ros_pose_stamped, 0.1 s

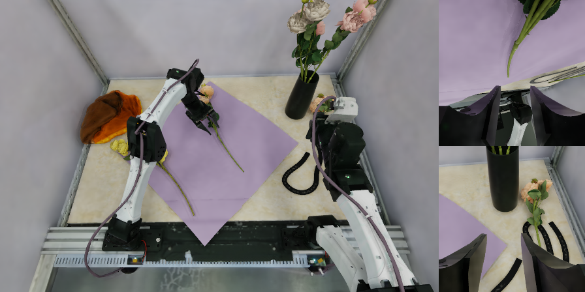R 313 -316 244, 97 -12 -20, -12 -99 0, 40. L 403 33 85, -15 -40 -90, 59 -77 24, 37. Camera -112 -20 851, 49 3 -87, 0 -100 -3
right_pose: {position: {x: 0.3128, y: -0.3159, z: 0.2439}, orientation: {x: 0.774, y: -0.047, z: 0.630, w: 0.037}}
right_gripper: {position: 0.0403}
left_pose: {position: {x: 0.4033, y: 0.0332, z: 0.0845}, orientation: {x: 0.931, y: 0.291, z: -0.136, w: 0.173}}
left_gripper: {position: 0.0369}

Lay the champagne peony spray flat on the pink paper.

right_pose: {position: {x: 0.3128, y: -0.3160, z: 0.2439}, orientation: {x: 0.774, y: -0.048, z: 0.630, w: 0.037}}
right_gripper: {position: 0.0418}
left_pose: {position: {x: 0.4053, y: 0.0334, z: 0.0851}, orientation: {x: 0.932, y: 0.290, z: -0.130, w: 0.177}}
left_gripper: {position: 0.0356}
